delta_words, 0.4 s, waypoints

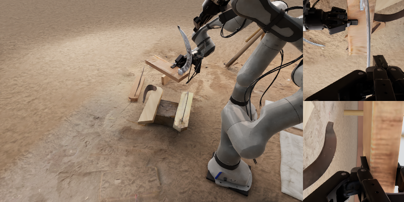R 132 617 1014, -74 8 -66, -5 -100 -6, 29. L 207 309 859, -29 86 42, -75 7 -66, 0. Camera 943, -1 66 75, 100 1 0

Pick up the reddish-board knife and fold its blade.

R away 2 tipnear 1 close 29 L right 2 tipaway 0 open 1
